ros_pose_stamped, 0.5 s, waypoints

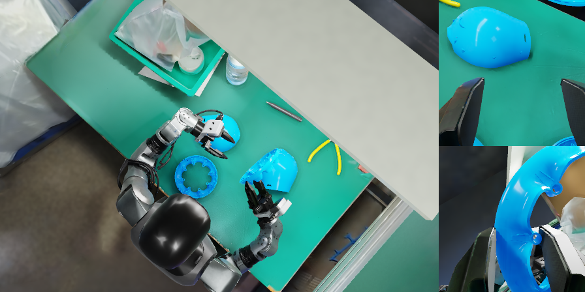R 238 -59 243, 38 78 50, 85 -7 -53, 28. L 282 52 125, 11 -93 -34, -94 -21 28, 53. Camera 153 -15 1171, 11 9 -99, 62 -79 0
right_pose: {position: {x: 0.2376, y: -0.0587, z: 0.2430}, orientation: {x: -0.488, y: -0.116, z: -0.547, w: 0.671}}
right_gripper: {position: 0.0284}
left_pose: {position: {x: 0.2819, y: 0.0519, z: 0.1249}, orientation: {x: 0.685, y: -0.446, z: 0.368, w: 0.443}}
left_gripper: {position: 0.0529}

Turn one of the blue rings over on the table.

right_pose: {position: {x: 0.1887, y: -0.0908, z: 0.1696}, orientation: {x: -0.654, y: -0.366, z: -0.459, w: 0.476}}
right_gripper: {position: 0.0000}
left_pose: {position: {x: 0.2160, y: 0.1095, z: 0.0707}, orientation: {x: 0.721, y: -0.636, z: 0.200, w: 0.192}}
left_gripper: {position: 0.0535}
